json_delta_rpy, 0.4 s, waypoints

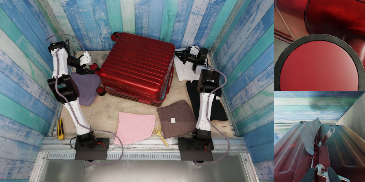R 622 -248 118, 45 89 -1, -4 1 -100, 12. L 420 318 196, 14 -66 -74, -99 -10 -10, 54. Camera -170 18 947, 50 2 -87, 0 -100 -2

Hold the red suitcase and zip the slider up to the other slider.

{"right": {"position": {"x": -2.8, "y": -8.3, "z": 1.0}, "rotation": {"roll": 0.0, "pitch": -0.2, "yaw": 0.0}, "grip": 0.12}, "left": {"position": {"x": -3.4, "y": -0.9, "z": 0.8}, "rotation": {"roll": -0.4, "pitch": 1.3, "yaw": -0.2}, "grip": 0.30}}
